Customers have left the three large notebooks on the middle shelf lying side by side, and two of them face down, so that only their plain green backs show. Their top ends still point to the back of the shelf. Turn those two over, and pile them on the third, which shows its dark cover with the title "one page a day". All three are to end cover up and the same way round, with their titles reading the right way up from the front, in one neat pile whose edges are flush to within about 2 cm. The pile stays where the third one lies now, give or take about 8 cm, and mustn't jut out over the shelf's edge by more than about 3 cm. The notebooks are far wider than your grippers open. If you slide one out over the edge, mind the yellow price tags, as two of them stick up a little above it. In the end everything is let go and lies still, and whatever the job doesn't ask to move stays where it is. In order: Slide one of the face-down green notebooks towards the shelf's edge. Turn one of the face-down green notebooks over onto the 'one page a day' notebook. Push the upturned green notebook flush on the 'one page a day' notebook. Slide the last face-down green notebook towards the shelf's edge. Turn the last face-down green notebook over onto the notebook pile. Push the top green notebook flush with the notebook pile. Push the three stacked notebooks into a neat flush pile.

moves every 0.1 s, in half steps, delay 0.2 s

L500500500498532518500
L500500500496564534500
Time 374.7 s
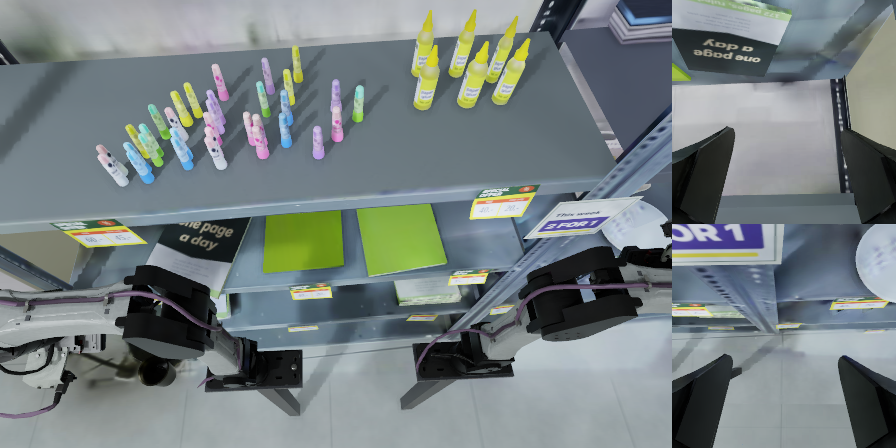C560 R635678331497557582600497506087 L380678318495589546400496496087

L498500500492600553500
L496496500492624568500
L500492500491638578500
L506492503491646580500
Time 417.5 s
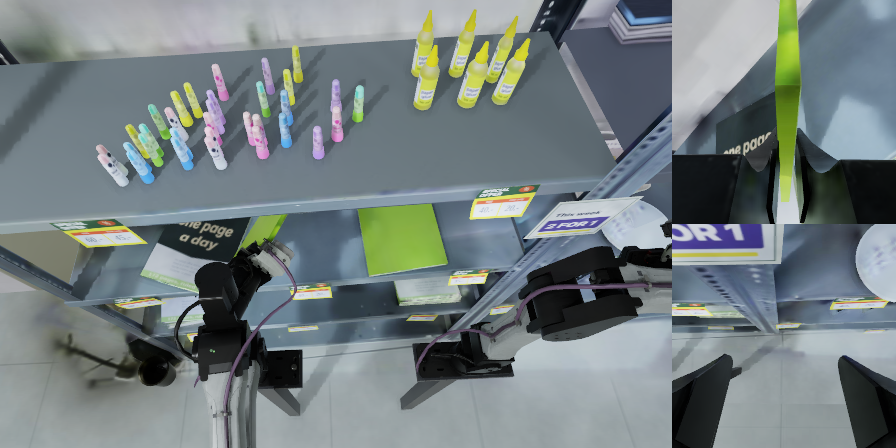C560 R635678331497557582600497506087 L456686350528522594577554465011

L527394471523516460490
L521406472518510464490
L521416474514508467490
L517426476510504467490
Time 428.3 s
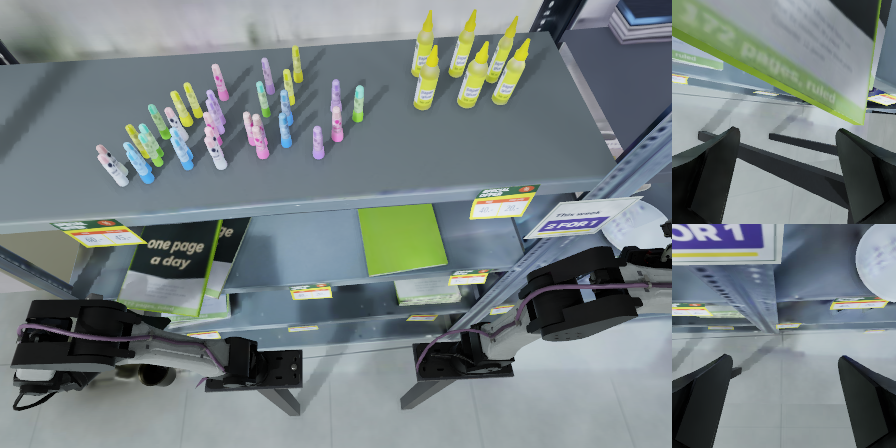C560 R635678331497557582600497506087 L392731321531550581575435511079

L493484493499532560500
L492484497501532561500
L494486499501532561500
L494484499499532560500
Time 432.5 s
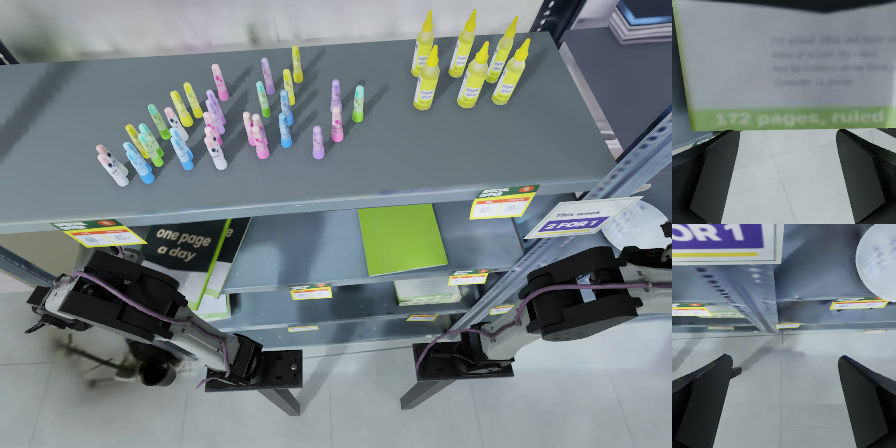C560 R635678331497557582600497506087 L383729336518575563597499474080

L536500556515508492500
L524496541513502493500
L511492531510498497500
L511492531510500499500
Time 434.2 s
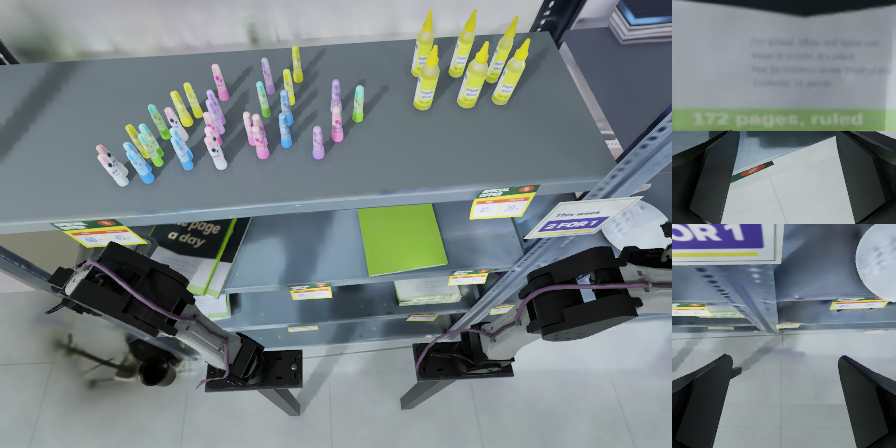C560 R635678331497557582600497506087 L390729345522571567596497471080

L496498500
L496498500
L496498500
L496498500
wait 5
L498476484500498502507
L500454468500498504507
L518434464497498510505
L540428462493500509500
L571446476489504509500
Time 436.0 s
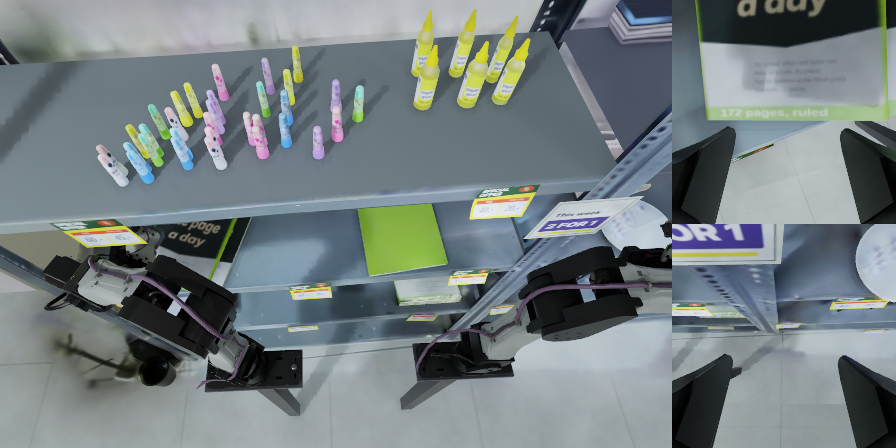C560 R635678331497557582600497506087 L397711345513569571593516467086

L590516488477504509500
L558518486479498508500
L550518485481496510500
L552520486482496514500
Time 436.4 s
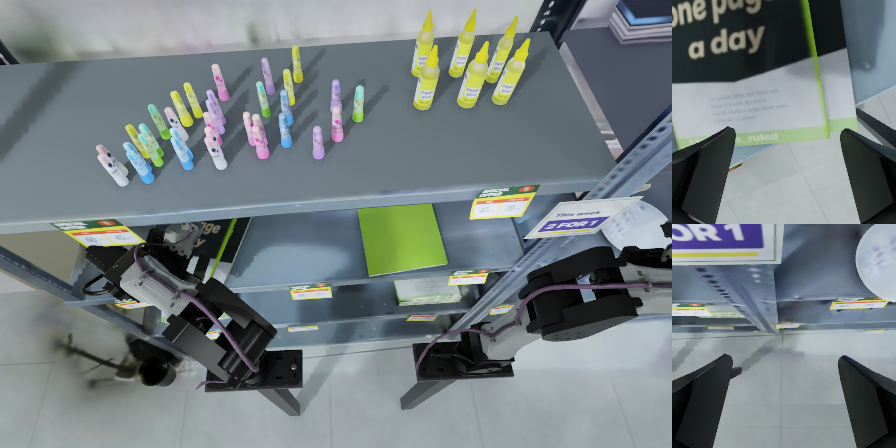C560 R635678331497557582600497506087 L414709347516573567588519457086

L568518489482502518500
L542514489486498517500
L533512490488494517500
L538518488488494519500
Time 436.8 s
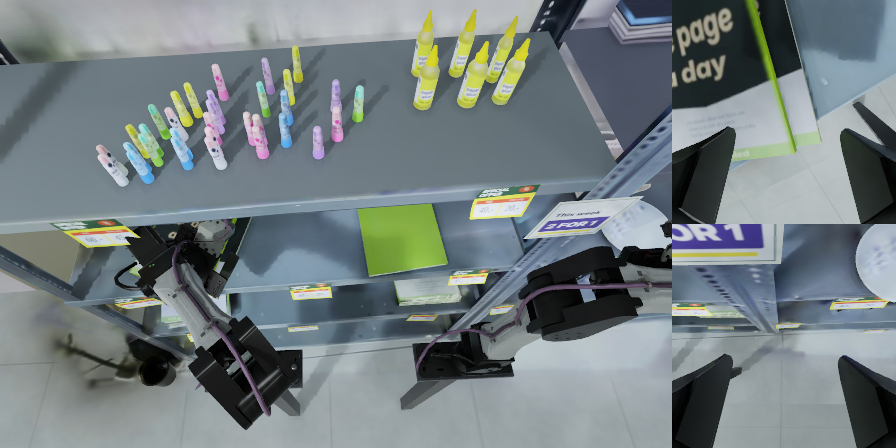C560 R635678331497557582600497506087 L427708348517575564583524450086

L557516490489500523500
L531510491492494519500
L523510491494490521500
L527514491493490523500
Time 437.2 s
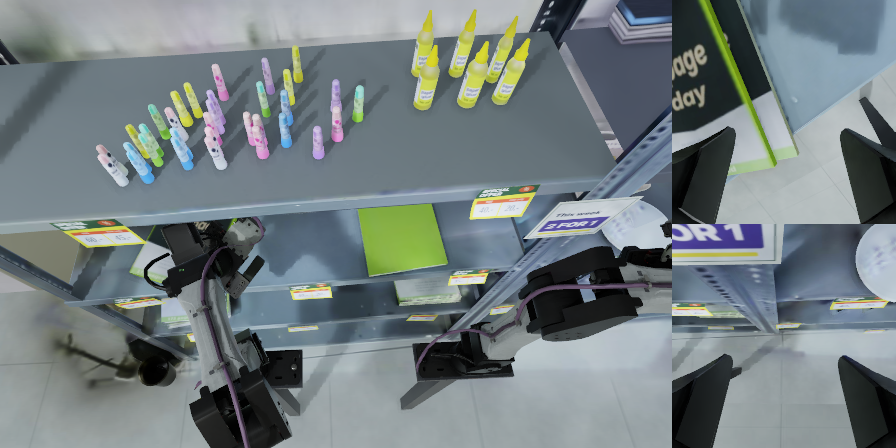C560 R635678331497557582600497506087 L440707348518576562575530441086

L547510493497498528500
L522504498501490524500
L514506498503486525500
L518510498505486525500
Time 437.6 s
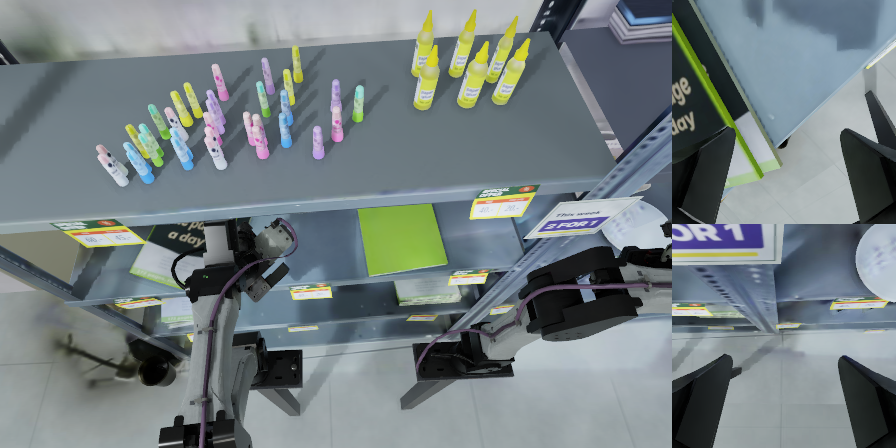C560 R635678331497557582600497506087 L452707346520578560566534433086

L542506499509496527500
L520502504509488523500
L515502508513484524500
L521502510517484526500
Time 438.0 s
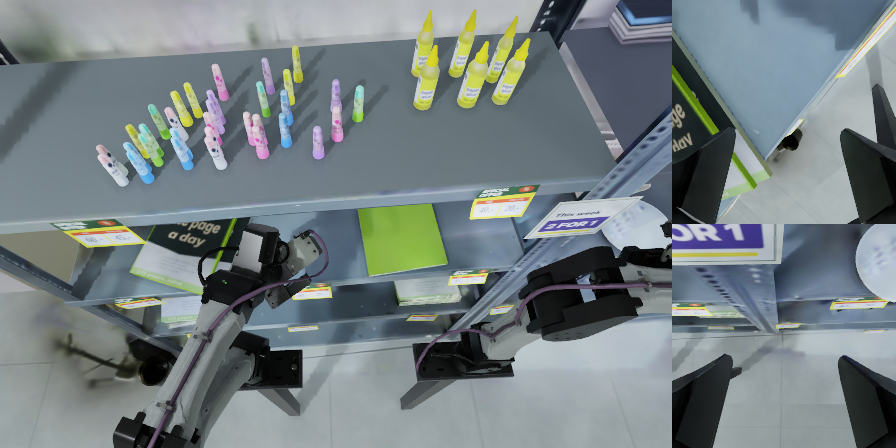C560 R635678331497557582600497506087 L464707343521579558555539426086

L545502507521494529500
L523502513518488522500
L520502516522484523500
L530498517528486521500
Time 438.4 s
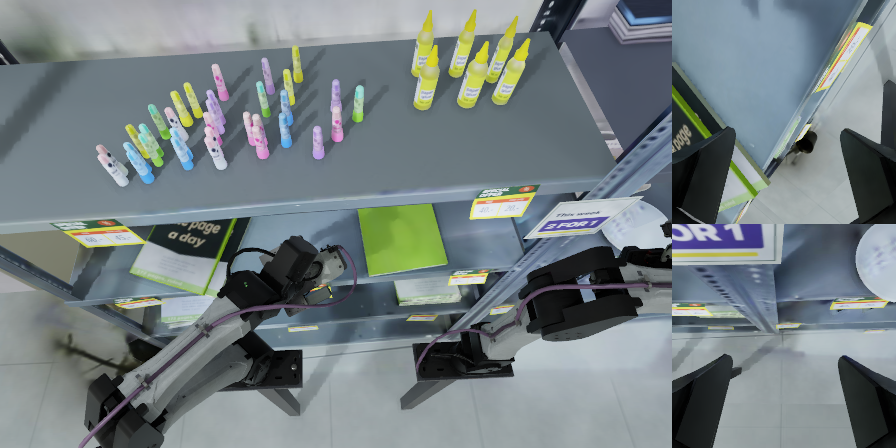C560 R635678331497557582600497506087 L474708340520579558544546423086

L557500510530496523500
L538494518528490517500
L541490527533488512500
L555482530540490506500
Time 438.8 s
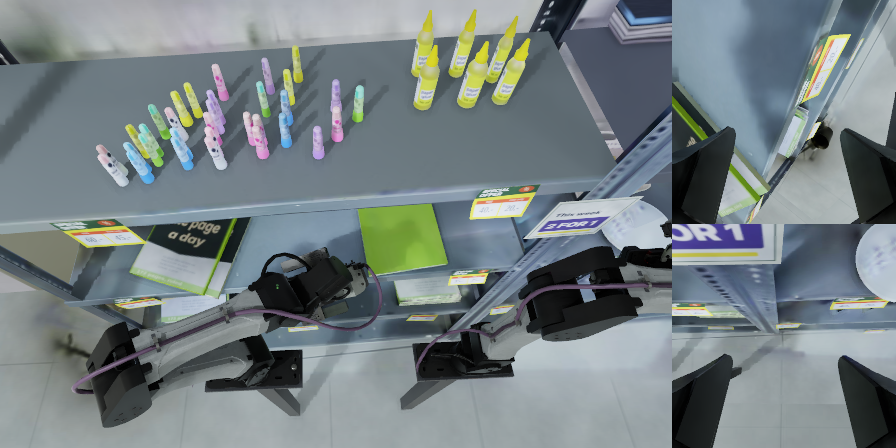C560 R635678331497557582600497506087 L482712336516580559532552421086

L578484527543496509500
L561484527540494506500
L561486531540492504500
L567490534542494503500
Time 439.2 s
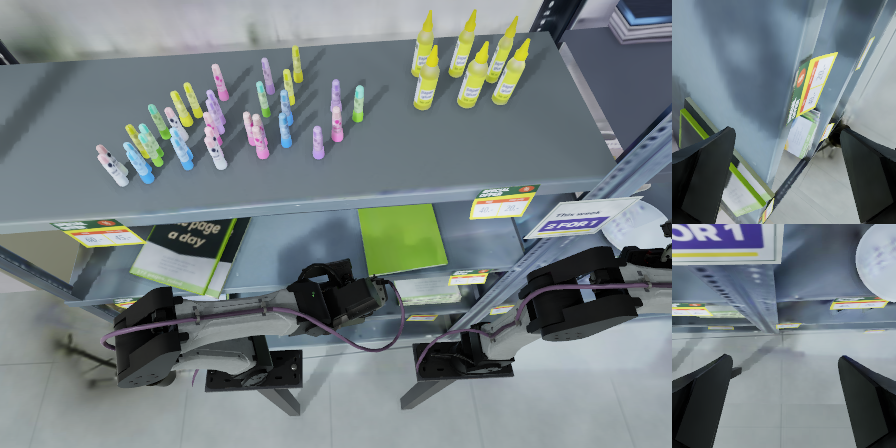C560 R635678331497557582600497506087 L490715335513577563524559423086

L583498531544498507500
L567496530540496504500
L567498534540498504500
L570502536540500506500
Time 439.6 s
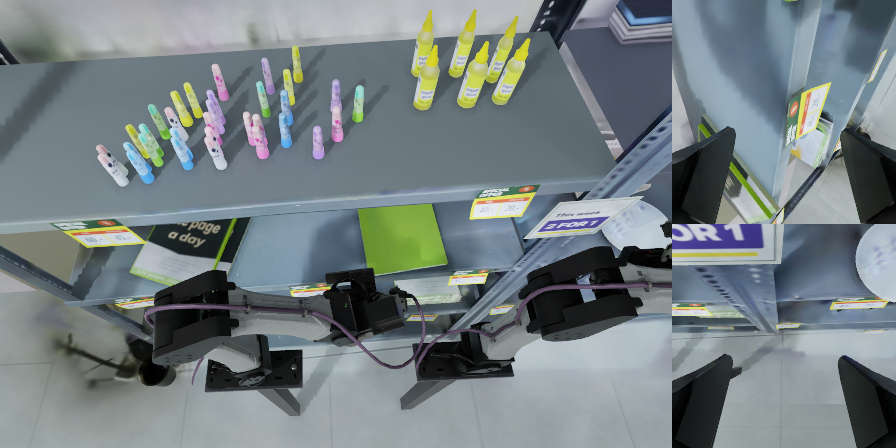C560 R635678331497557582600497506087 L502719335512571569515568428086

L578514537541504511500
L559508533537504510500
L556506542541504511500
L559508551545506511500
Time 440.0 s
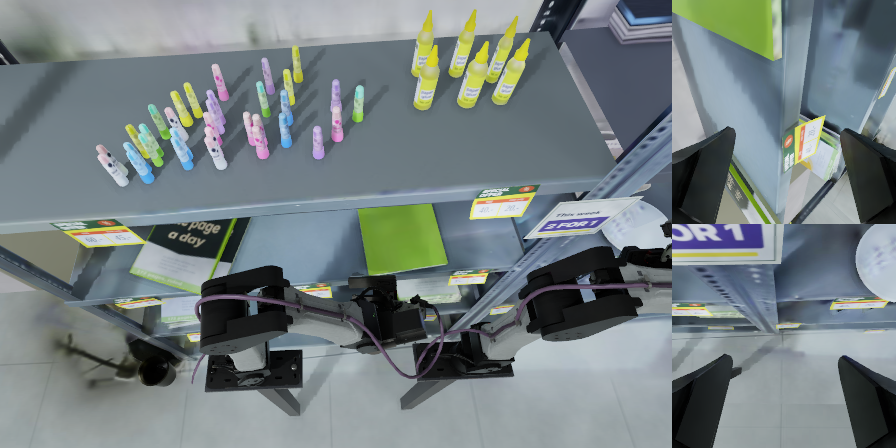C560 R635678331497557582600497506087 L511723336513566574510573432086

L559510553543506511500
L547516562545506511500
L538510571545504507500
L525502563542500505500
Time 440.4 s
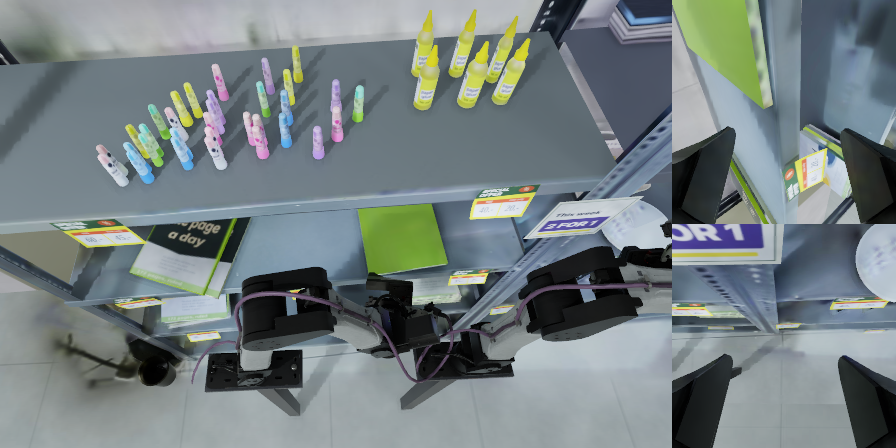C560 R635678331497557582600497506087 L521730340516560579499580440086

L507502565536494504500
L493502560532492506500
L484510557529490507500
L470514549525488511500
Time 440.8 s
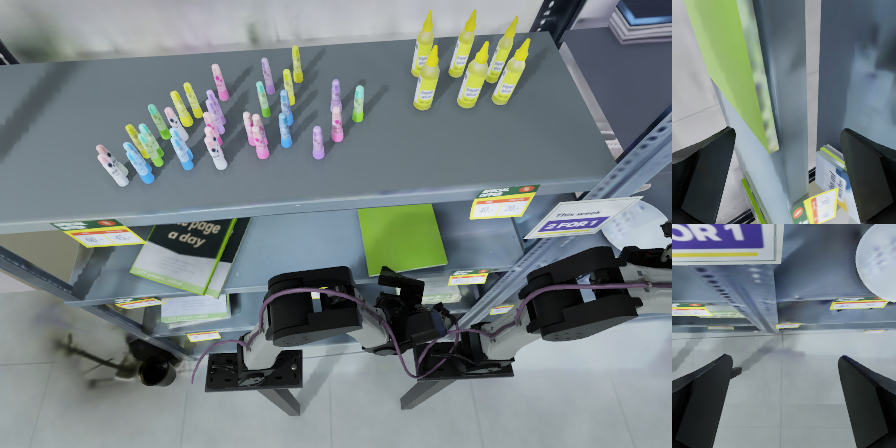C560 R635678331497557582600497506087 L529733346522551583496585448086

L463514540523486511500
L460510534519484510500
L458512532519484510500
L456516529517484512500
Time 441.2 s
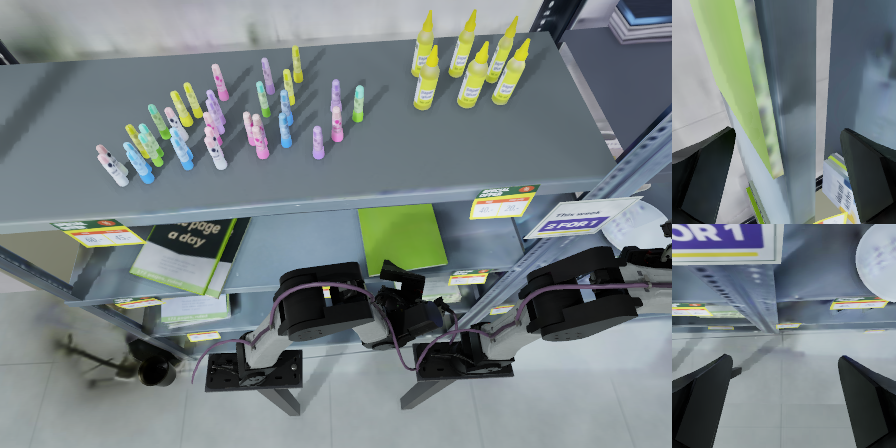C560 R635678331497557582600497506087 L530735351523548585495588452086

L454518529517482514500
L453518527515482514500
L455512523515484512500
L460508520515484510500
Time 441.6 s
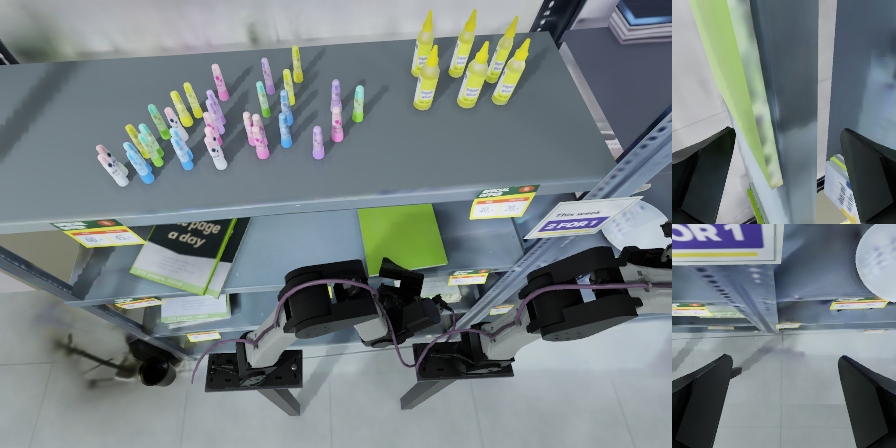C560 R635678331497557582600497506087 L529736353522547586494588453086

L462506516515484510500
L460508514513484511500
L460508514513484511500
L460508514513484511500
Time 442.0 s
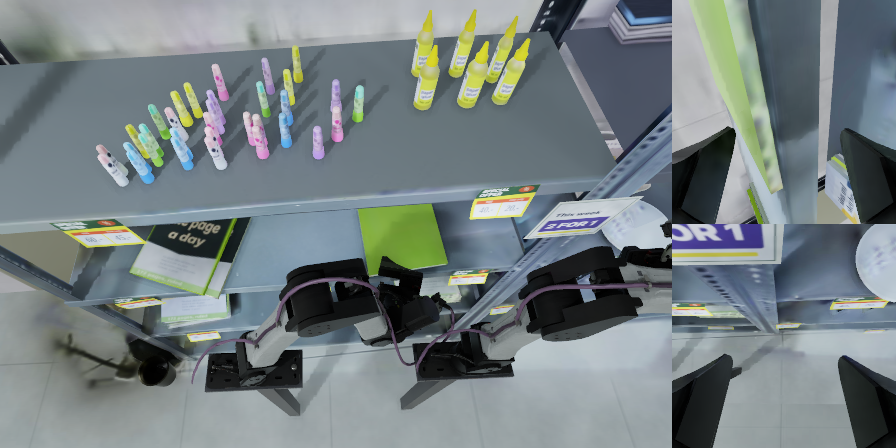C560 R635678331497557582600497506087 L529737354521546586495588454086

L462504514513486510500
L471496511513488508500
L481490508510490503500
L489490505508494501500
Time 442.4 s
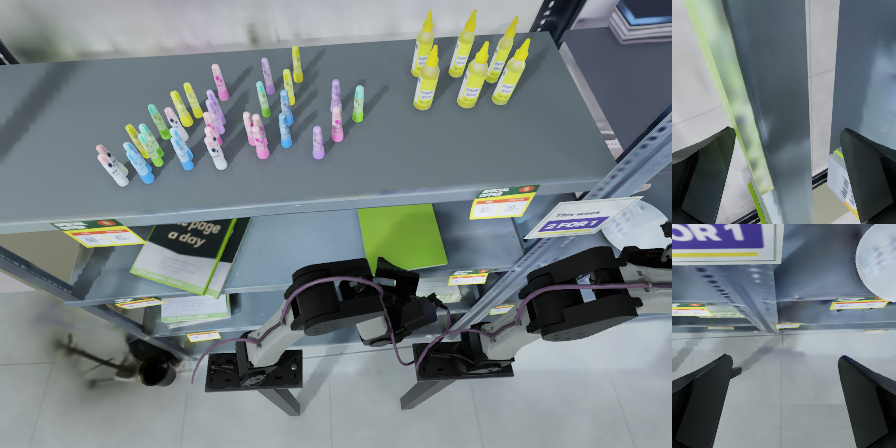C560 R635678331497557582600497506087 L525739355517545588492589455086

L496492504
L498496502
hold
hold
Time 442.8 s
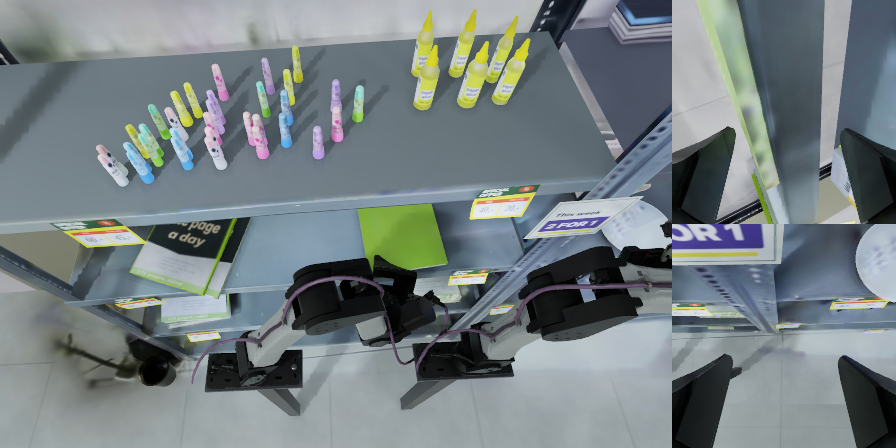C560 R635678331497557582600497506087 L524737356514542590493591459086

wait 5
L498524498496502502500
L496544496492504503500
L491566487483508508500
L490576479475512511500
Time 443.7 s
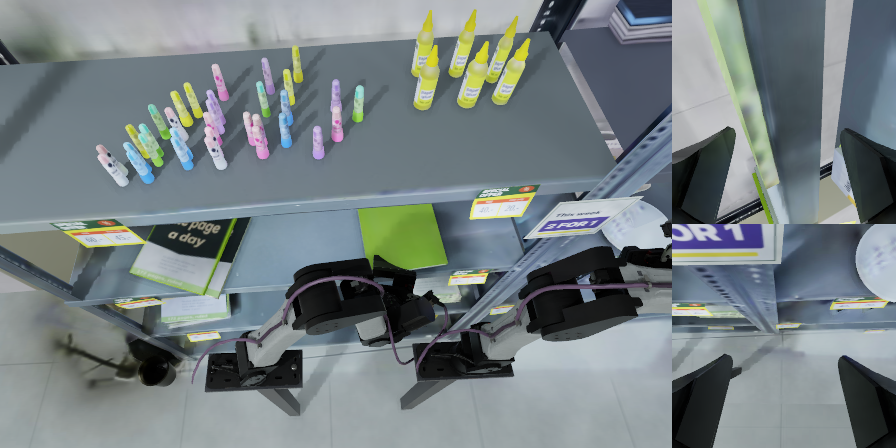C560 R635678331497557582600497506087 L523737356513541590493591459086

L477588467466514516500
L462608460457516523500
L439604453461508524500
L415600448463502526500
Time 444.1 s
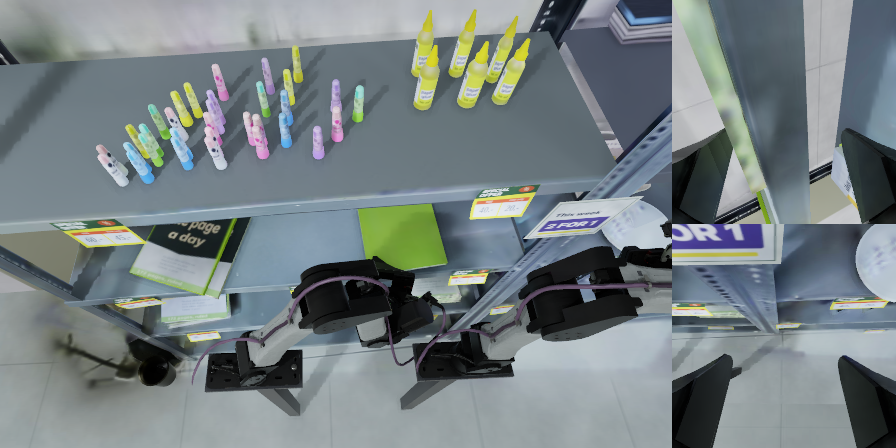C560 R635678331497557582600497506087 L523740356512540591493591460088

L410598442463500524500
L412598442463500524500
L410596440461502524500
L410594438459502524500
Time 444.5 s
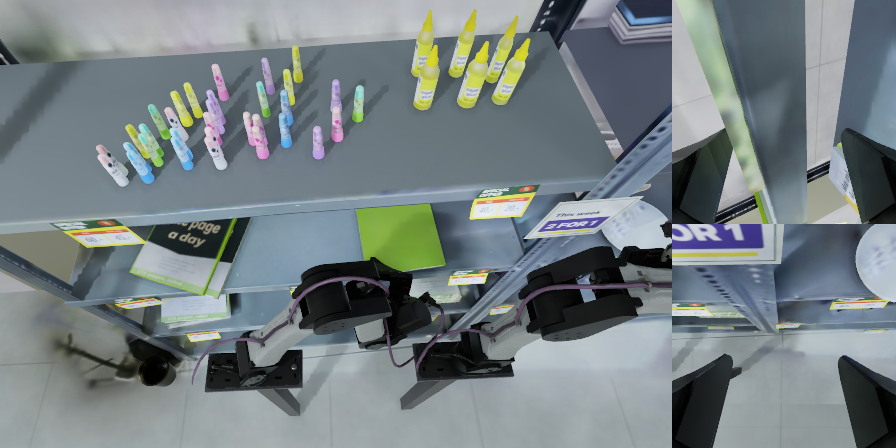C560 R635678331497557582600497506087 L521740356511539591495592462088

L407592433459502524500
L407590431459502522500
L409590431457500521500
L413588430458500519500
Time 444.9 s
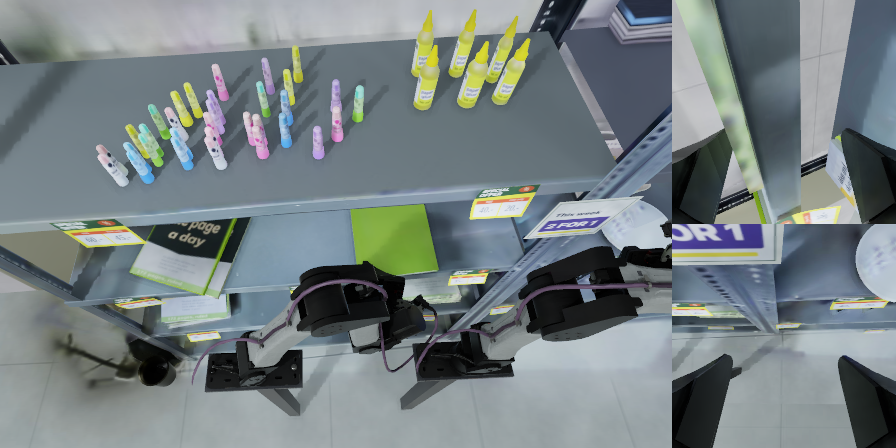C560 R635678331497557582600497506087 L516740353509537592497593463088

L415586430458500519500
L415584430456500517500
L417582430456498515500
L426582439456500515500
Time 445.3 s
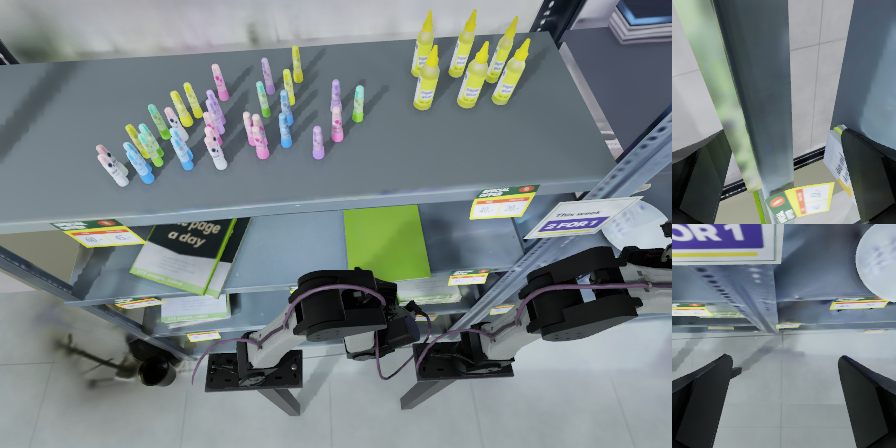C560 R635678331497557582600497506087 L511740349507536593498593464088

L432582442456500513500
L436582445454500513500
L436580443454500511500
L438580445453500511500
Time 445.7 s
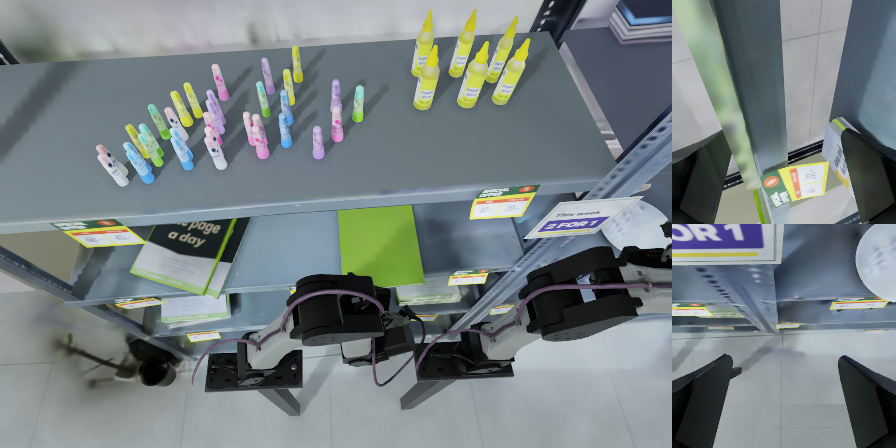C560 R635678331497557582600497506087 L507740346505536593499593464088

L444578443453502511500
L454576443453504509500
L460576443455506509500
L462576447453506509500
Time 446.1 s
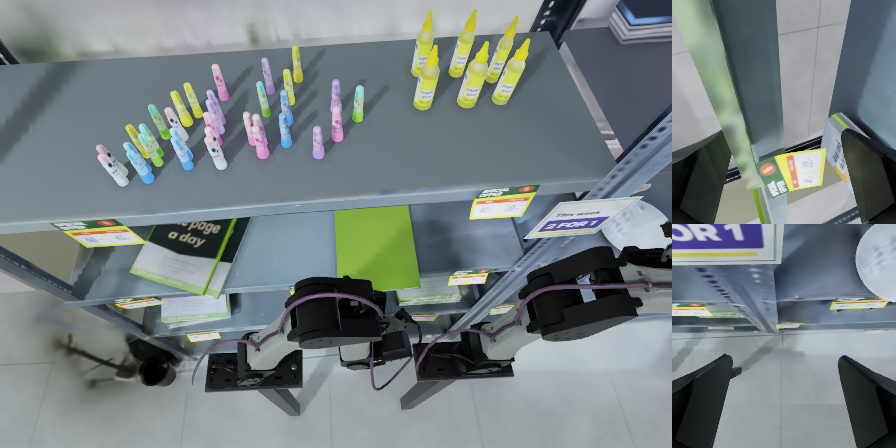C560 R635678331497557582600497506087 L505740344504536593499593464088

L467576452453504509500
L469576456453504507500
L471576456453504507500
L470576458453504507500
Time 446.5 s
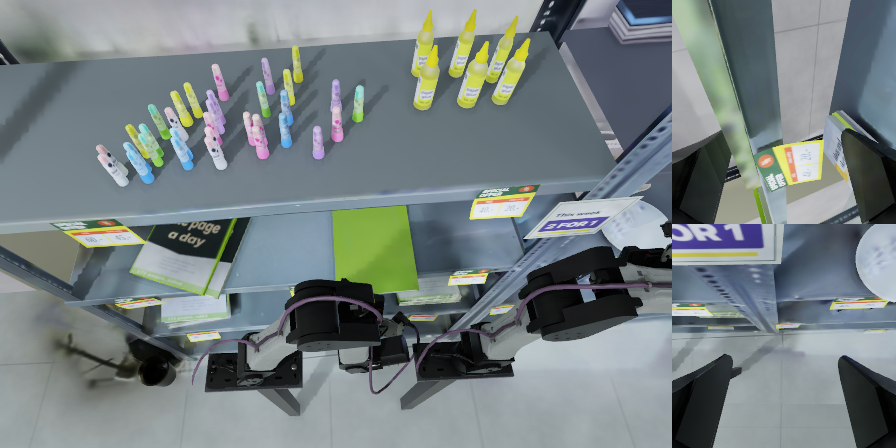C560 R635678331497557582600497506087 L503740342504535593498594465088

L470576458453504507500
L470576458453504507500
L470576458453504507500
L487550474468504502500
L501524490484504500500
L510496497496502500490
L518468504510502503490
L536460506516504502477
L556456506516504498483
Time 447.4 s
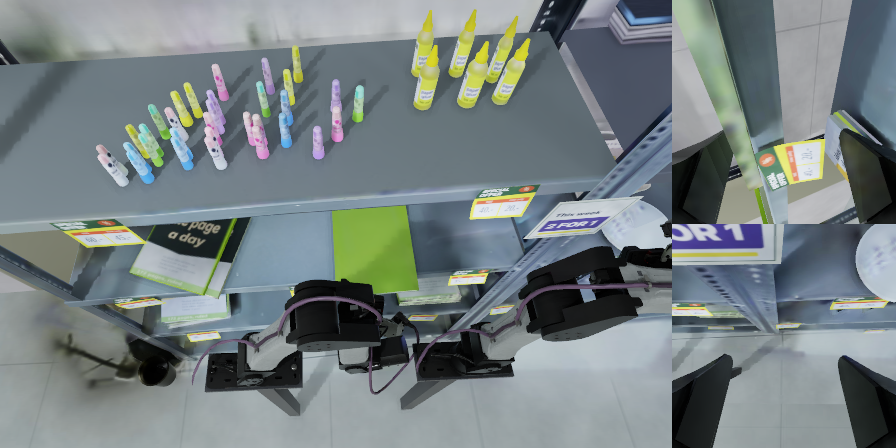C560 R635678331497557582600497506087 L503740342504534594497594466082

L571454510519504492474
L574460508519504490483
L560464507519504494490
L542474505514502498500
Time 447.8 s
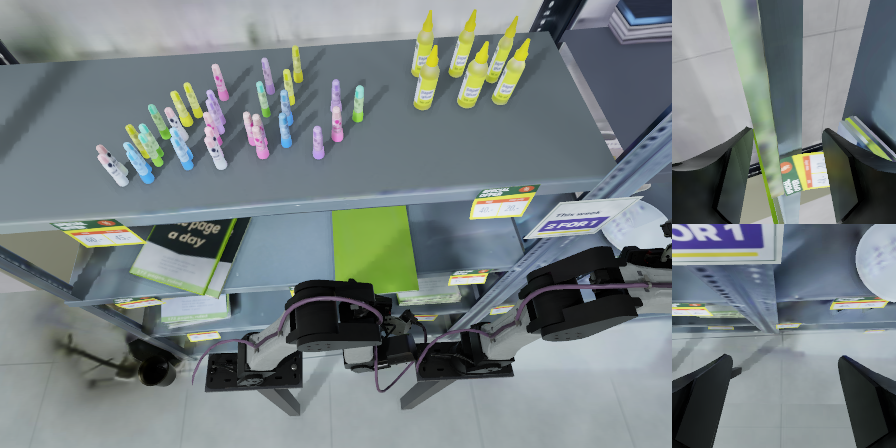C560 R635678331497557582600497506087 L509735344505528596497596472052

L540476504514502498486
L538478504513502495486
L536482504513500495491
L534482504513500495500
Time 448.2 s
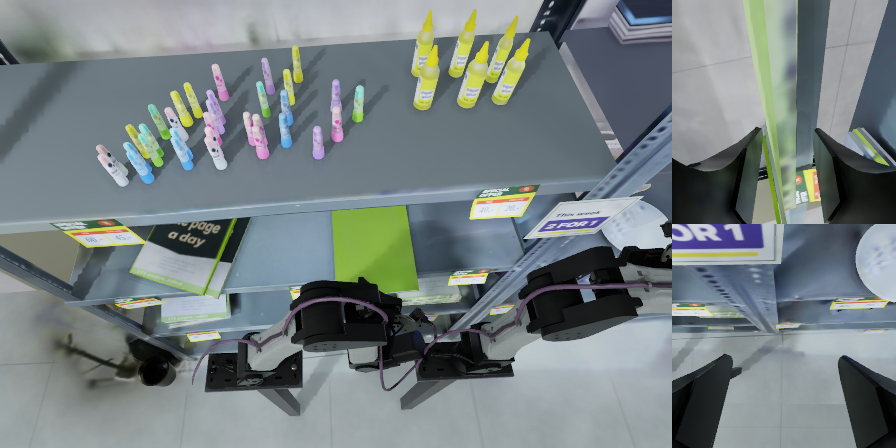C560 R635678331497557582600497506087 L514733345507523597498597477041

L532484504511500495500
L522492502508500497490
L516498502506500499490
L514500502504500498493
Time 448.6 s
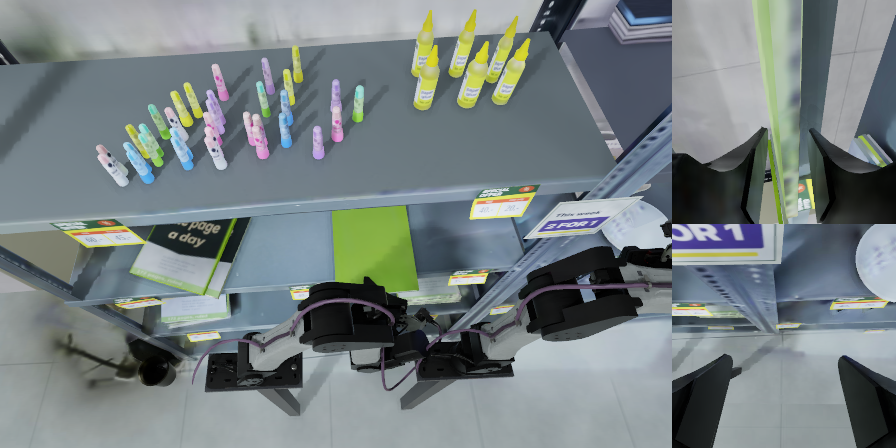C560 R635678331497557582600497506087 L517732346508518598497598482031

L514498500504498498477
L514496500502498496478
L512504499498502498485
L510510497496504502486
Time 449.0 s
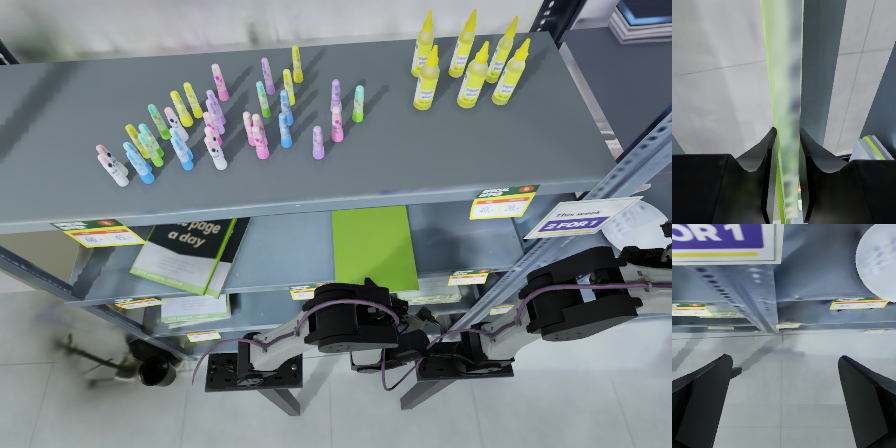C560 R635678331497557582600497506087 L518731346507515599497599485016

L510510497496504502486
L510510499
L508510499
L506508499496504502490
L506508499
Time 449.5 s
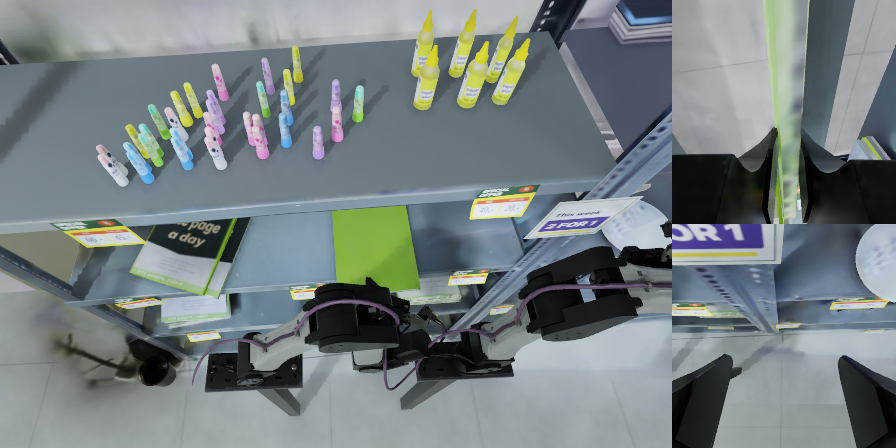C560 R635678331497557582600497506087 L519731346506514599499599486015

L504506498
L504506500
L502506500
L502506500
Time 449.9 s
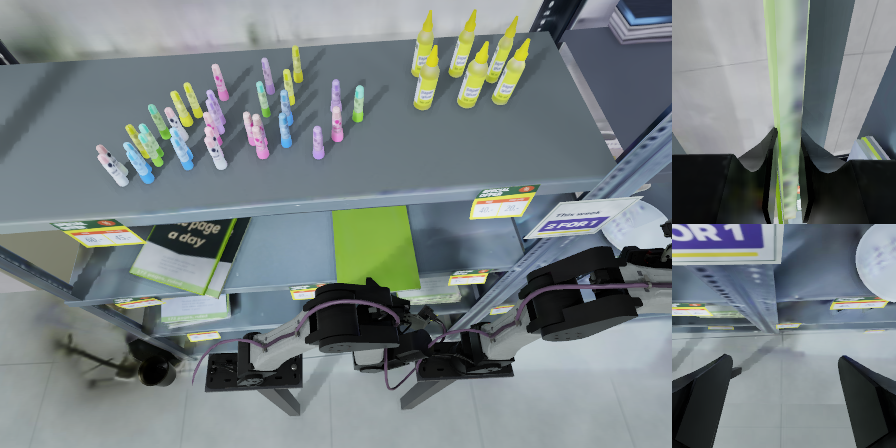C560 R635678331497557582600497506087 L519731346506513599499599487015

L502506498
L502506498
L502506500
L502506500
L502506500
L502506498
L502506500
L502506500
L502504500
L502504498
L502504500
L502504500
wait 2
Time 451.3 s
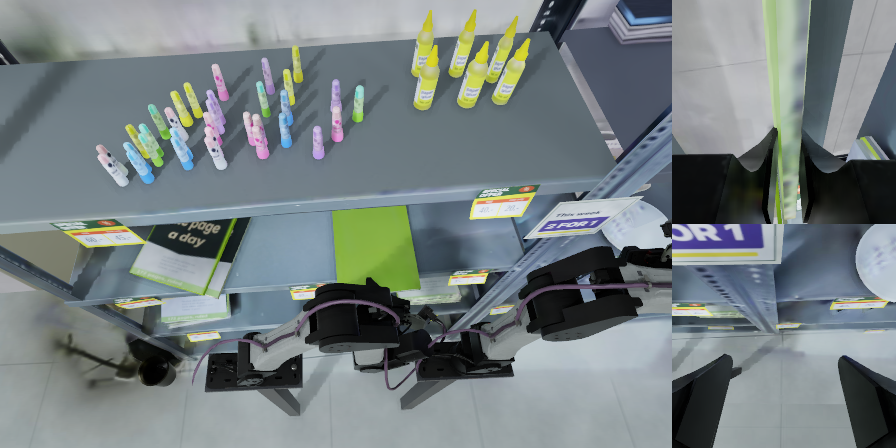C560 R635678331497557582600497506087 L519731346506514599499599486015

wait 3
L498464500
L494424497
L480388500496504498490
L472362503497506492490
L449354510498504486487
L432358517498504482489
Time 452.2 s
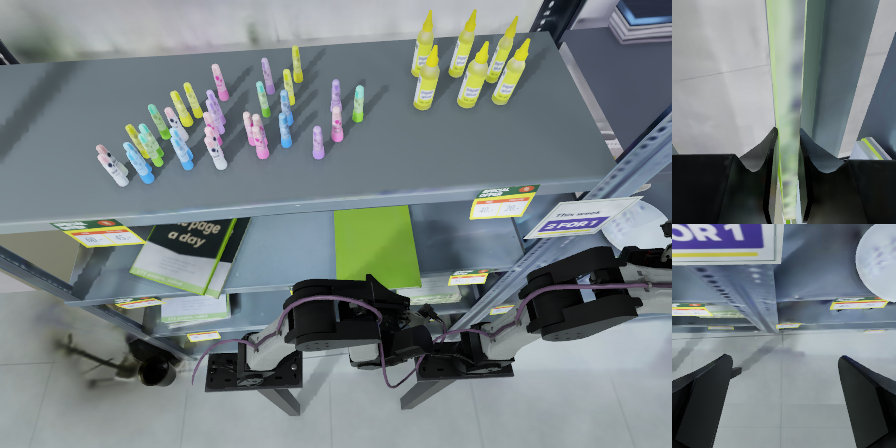C560 R635678331497557582600497506087 L518724346511520597499598480013

L413358526499504472489
L400352533502502462490
L420380529510492465490
L418380531512490461490
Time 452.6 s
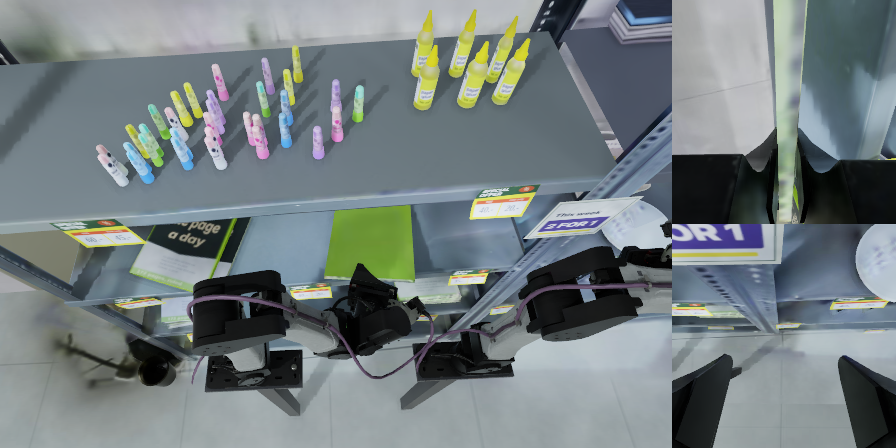C560 R635678331497557582600497506087 L511710347528534590500594465011

L410374532513492455490
L420382531517488458490
L410374530518486450490
L410378528518488450490
